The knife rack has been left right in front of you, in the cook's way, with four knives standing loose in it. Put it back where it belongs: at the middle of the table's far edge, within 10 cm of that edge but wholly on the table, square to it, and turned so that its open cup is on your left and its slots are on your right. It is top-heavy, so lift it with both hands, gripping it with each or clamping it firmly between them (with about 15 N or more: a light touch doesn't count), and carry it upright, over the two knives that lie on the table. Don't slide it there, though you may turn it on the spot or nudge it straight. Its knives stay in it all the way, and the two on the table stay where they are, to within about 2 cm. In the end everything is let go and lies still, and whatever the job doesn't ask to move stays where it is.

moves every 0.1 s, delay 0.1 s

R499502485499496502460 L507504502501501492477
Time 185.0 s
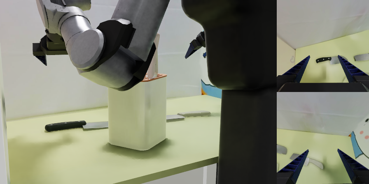C511 R552532577449561561577500564104e615526492 L439531513481557580597499524103e483519410

R498504471499491505460 L515507504502501485477
R499505466499490506460e539496479 L515509504502501482487
R500505467498491505460e545492483 L516509504501501481500
R498506466498489504460 L515509504499500481500
R496505467498489505460 L516508505499501481500
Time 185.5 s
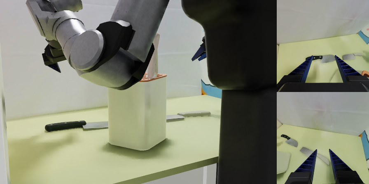C511 R550534563435557550565508575036e628524485 L447535514499558581594472521081e482519412

R496505468497490505472e531488485 L517508505498501482500
R496505468497490505490e531486489 L516509504497500482500
R495506467497489504500 L518509505496501482500
R494506468496490504500 L518510505495501481500
R492505470496490505500 L518509506493501482500
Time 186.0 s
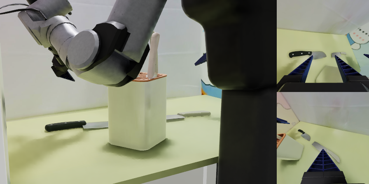C511 R547536546421552533548517586000e641519477 L456540516520559578580444521081e480518418

R491506470496489504500 L517509505492501483500
R491507470495489503500 L518509505492502483500
R490506470495489504500 L517510504491501484500
R490506471495489504500 L517509505490501485500
R489507472494489503500 L518508505490501485500
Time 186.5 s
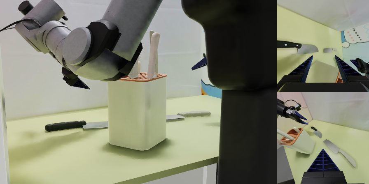C511 R542538530413547512528528592000e645516475 L465545519540561568561426530081e476517425

R493505484496493501500 L511505503494500491500e489493504
R494504486497494501500 L509505502493500492500e488492502
R492503483497493502500 L510508501491501491500
R492504483496493502500 L512506503492501492500
R495503491498496501500 L506503502496500495500
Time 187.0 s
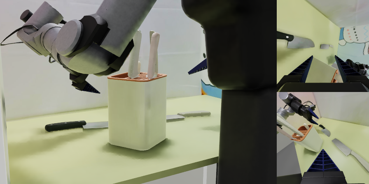C511 R537540519410543495512536592000e645517478 L472548520553562558547421541081e471514430

R496503493499496500500 L505502501496500496500
R495502491498496500500 L506503501495500496500e491493501
R496502492498496500500 L507502502496500496500e490492501
R497502493498497501500 L504504500496500497500
R497502495499497501500 L504502501497500497500
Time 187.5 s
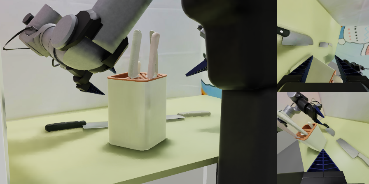C511 R535541516410543489507538592000e644517480 L475549521557562555542421545081e469512432

R497501495 L503501501497500498500
R497501495499498500500 L503502501497500498500
R497501494498497500500 L503502501497500498500e493494502
R497500496 L503502501497500498500e493494501
R499501498
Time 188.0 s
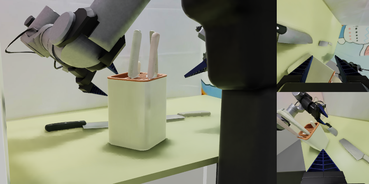C511 R534542513410542484503540591000e643518482 L476550521559562552539422548081e468510433

hold
hold
hold
R496506486498500501500 L499500493499500499500
R493512473496500501500 L500501485498501498500
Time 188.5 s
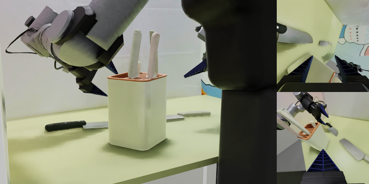C511 R533542512410541484503541591000e643518481 L476550521560562551539422549081e467510433

R492513469495500501500 L499503482497501498500
R490511470495500501500 L500502483497501498500
R488511468495501501500 L500502482497501498500
R488510470495501502500 L500502482497500499500e493494484
R486509470495500502500 L501502482497500499500e493493482
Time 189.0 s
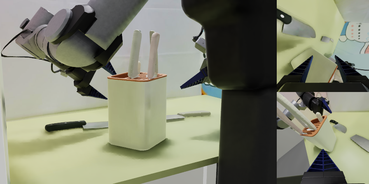C511 R528548497410538481502548588000e641518470 L476551513563562547537423552081e467509429

R483509470495500501500e496499489 L504504480497501498500
R483506471495500501500e498499494 L505503482497501498500
R483505474495500501500 L505502482497501498500
R481504479495501501500 L506501484498501498500
R483502484496501501500 L505501486498501499500e495494486
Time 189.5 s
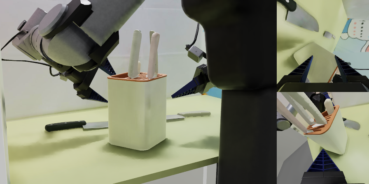C511 R520552483409535479502554584000e638518464 L479552504565562543535425556081e465508422

R485501491497500501500e497505511 L507500488e495493486
R486501497e499506518 L509502489498501500500
R489501499499499501500 L509502491
R492499501499500501500 L507501494499501499500
R494497504 L507501494
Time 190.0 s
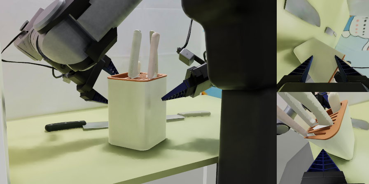C511 R513553480408533478501558581000e635520467 L482553499567563541535426557081e464506416

R496496505501501501500e504501513 L507500495499501498500e497496495
R496496506e506501515 L508500494e496495496
R496496506 L509501494499503498500
R495495508501502502500 L511501494499503498500
R494494509501503502500 L512501492498504498500
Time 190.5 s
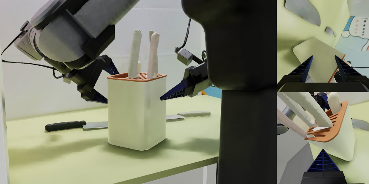C511 R512553480408533477501558581000e636521471 L482552498566562541534426557081e464505415

R493493511502503502500 L514501491498504497500
R494493511502503503500e502501511 L515501491498504497500
R494493511502503503500e503501512 L515501491498504497500
R494493511502503502500 L515501491498504497500
R494493511502503502500 L515501491498504497500
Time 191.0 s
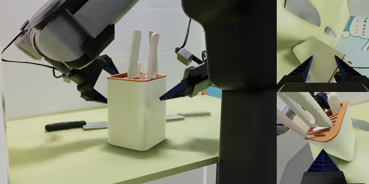C511 R512553480408533478501558581000e637520473 L482552499566563541535426557081e464505415

R495493511502502503500 L515501490498504497500
R495493511502502503500 L515501490498504496500
R494493511502503502500 L514501491498504496500
R494493512502503502500 L514501491498504496500
R494493511501503502500 L515501491498504497500
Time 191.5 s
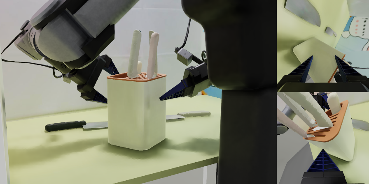C511 R512553480408533478501558582000e637520473 L482552499566563542535426557081e464505415

R494493510501503502500 L515501490498504497500
R495493511501503503500 L515501490498504497500
R495493511502503503500 L515501490498504496500
R495493511502503502500 L515501490498504496500
R494493511502503502500 L514501490498504496500
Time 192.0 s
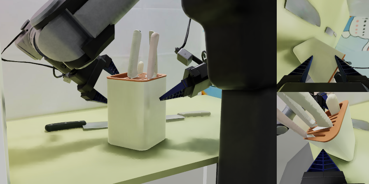C511 R512553480408533478501558581000e637520473 L482552499566563542535426557081e464505415

R494493511501503502500 L515501490498504496500
R494493511501503503500 L515501490498504496500
R494493511502502503500 L515501490498504497500
R494485511502503503500 L515494491498504496500
R493477511502503503500 L516487491499505496500
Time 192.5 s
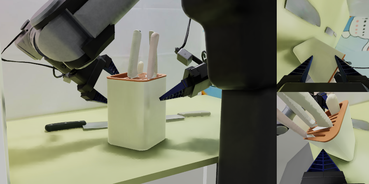C511 R512553480408533478501558581000e637520473 L482552499565563542535426558081e464505414

R493469511501503504500 L516479492499505496500
R492465511501503504500 L515475492499504496500
R493475511502503504500 L515483492499505496500
R493484511502503504500e500501506 L516493492499505496500e498497498
R493489511502503504500e500501506 L516498491499505496500e499498498
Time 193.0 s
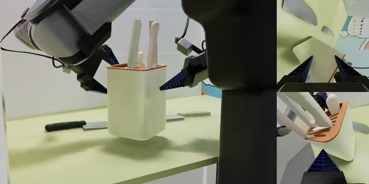C511 R512545480408533478501558581000e636521472 L482545499566563542535426557081e462503414

R493488511502502504500 L516499492499504496500
R493488510501503504500 L516499491499504496500
R494490511502503503500 L516499491499505496500
R494490511502503503500 L516499491499505496500
R493489510501503504500 L516498491499505496500
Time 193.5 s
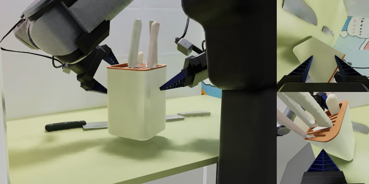C511 R512545481408533478501558582000e637520473 L482545499566563542534426558081e461502413

R493489510501503504500 L516498491499505496500
R493490510502503503500 L516498491499505496500
R494490511502503503500 L516499491499505497500
R493489510501503504500 L516498491499505496500
R493488510501503504500 L516499491499505496500
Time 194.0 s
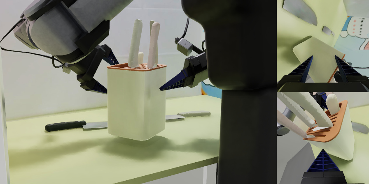C511 R512545480408533478501558582000e637520473 L482545499566563542534426557081e461502413

R493489510501503504500 L516499491499505496500
R493489510501503503500 L516499491499505496500
R494490511502503503500 L516499491499505496500
R497483515502503503500 L517492496499504496500
R500476519502503504500 L519485500499502496500
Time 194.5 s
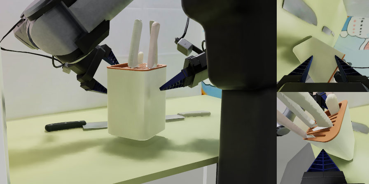C511 R512545481408534478502558581000e637520474 L482545499566563542534426557081e461502413

R503476527503504504500 L520484507499501496500
R504480533503504503500 L521486511499500496500
R505483539503505503500 L521490515499498495500
R505485541503505503500 L521492518499497495500
R503487543503506503500 L520494520499496495500
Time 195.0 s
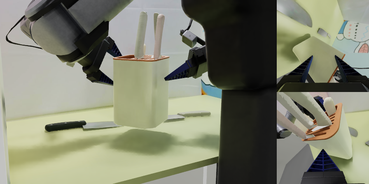C511 R517540494407533482505557582000e640519480 L485539508563561547526426562081e461503416

R500489544503506503500 L518495521499496495500
R498491535503505502500 L517497514499498495500
R495490534503505503500 L514497514499497494500
R492489537503505503500 L512498517499495493500
R491490537503505503500 L512497517499495494500
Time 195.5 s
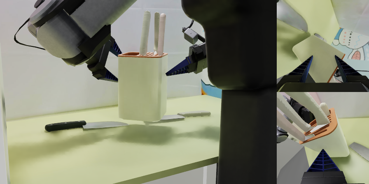C511 R518539509407534489510554584000e640519486 L485538518559560554516425565081e462504420

R488490535502504503500 L510497516499495494500
R485489535502504503500 L508497518500495494500
R485489534503505503500 L508496518500495493500
R483489531502504503500 L508496518500495494500
R481489532502504503500 L507496519501494494500
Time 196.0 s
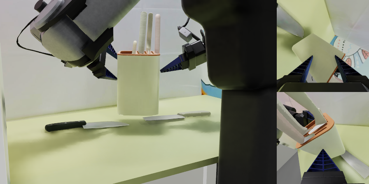C511 R514539528406535499518550585000e634521496 L479538529551557564500426567081e463506424

R480488529502504503500 L507495518501495494500
R479489528501504502500 L508495519501495494500
R478488529501504503500 L508495522502495494500
R479488526502503503500 L510495520502496494500
R479489524502502503500 L510495521501495494500
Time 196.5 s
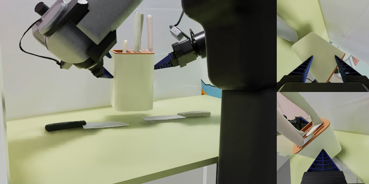C511 R509539544407536508525547585000e626521503 L474538538543554572486425565081e465508427

R477489526501502503500 L510494524502495494500
R478489524501502502500 L512494523502496495500
R478489523501503502500 L513494525502496495500
R478489524501503502500 L513494527502496495500
R479490522501502503500 L514494527502496495500
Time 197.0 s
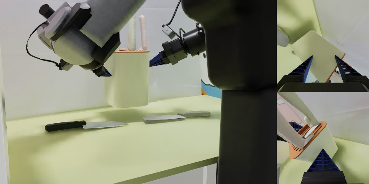C511 R503539561409537517533543584000e618520511 L470538548534552578473425561081e466509433

R479491522501502503500 L515494529503497496500
R479493523501502502500 L515496531503498496500
R480493517 L516496527502499496500
R482500509500500502500 L516503523502501497500
R483508504 L516511521502503497500
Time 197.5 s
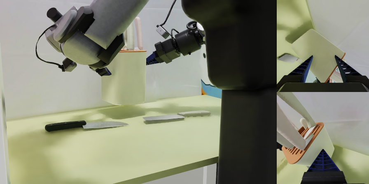C511 R499540578411538525539539583000e610517518 L468539560528549582465425557081e469510441

R485510496499499503500 L517513514502504498500
R486508490499498503500 L518511508501503498500
R486506486499497503500e498499502 L518509505501503498500
R486506486498497502500e499498503 L519508505502504498500
R487507486498497501500 L520509504502504498500
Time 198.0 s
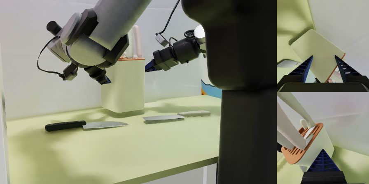C511 R498548581411537527541539582000e609516519 L467548563527549583465425556081e472511445

R487507486499497502500 L519509504501503498500
R488502487499497502500 L516504503501503498500
R490498488498498502500 L514500502501503498500
R493497492 L511499501500503499500
R495499495499499501500 L508500501
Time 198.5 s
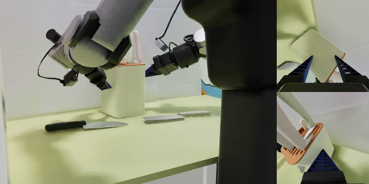C511 R498552581411538527541539582000e609516519 L468552563527549583464426556081e473511446

R497499497 L507501500500502500500
R498499497e503497504 L506501500e505503501
R499499498e504497504 L504501499
R501500500 L503500498
R502500501500500500500 L501501498
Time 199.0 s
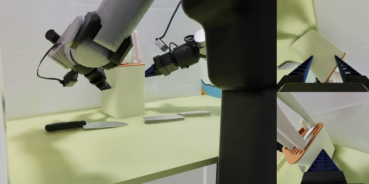C511 R498552581411537526540540582000e610516520 L468552563528550582464426557081e473512446

R503500503 L499501498
R504500504501501499500 L497501497500500501500
R504500503 L496500498
R501499501 L498500499
hold
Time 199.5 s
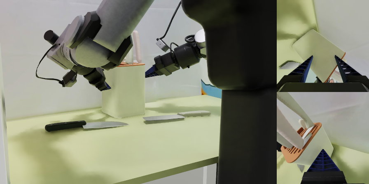C511 R499553582411538527541539582000e611516520 L467552562529550582465426557081e473512446

hold
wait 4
R514499506500500500540 L495500495500500500523
R528498512500500500540 L491499490500500500523
R523500511500500500540 L493499492500500501513
R520498503500500500540 L498497489
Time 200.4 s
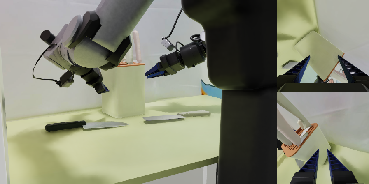C511 R506552585411538527541539582037e615515521 L465552560528550582464426557103e472512443

R526496500500500500540 L500495483
R530494496500500500540 L502494478
R524493490500500500530 L506493479
R517494490500500500515 L506494484
R512495490500500500505 L506495487
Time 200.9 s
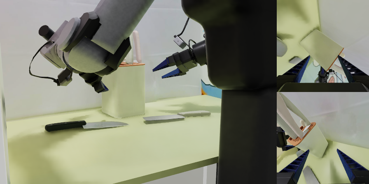C511 R517550583411537527541539582101e625515518 L466550551528550582465426557103e472513435

R509495490 L506495488
R508496490 L506496489
R507496492 L505497491
R505498493 L504498493
R504498495 L503498495
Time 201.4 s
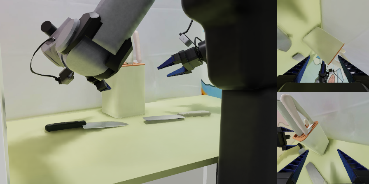C511 R521547579411537527541540582103e630515515 L468548546528550582465425557103e472514428

R504498496 L502498495
R504498496 L503498495
R504499495 L503499495
R504499496 L503499495
R503499498 L501499497
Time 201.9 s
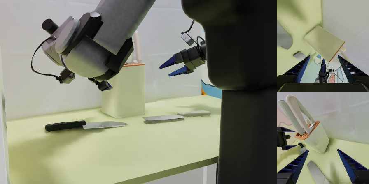C511 R523546577411537527541540582103e632515513 L470547544528550582465425557103e473515426

hold
hold
hold
hold
hold
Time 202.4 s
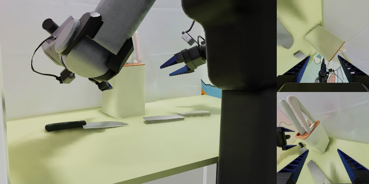C511 R523546576411537527541539582103e633515513 L470546543528550582465426557103e473515425

hold
hold
hold
hold
hold
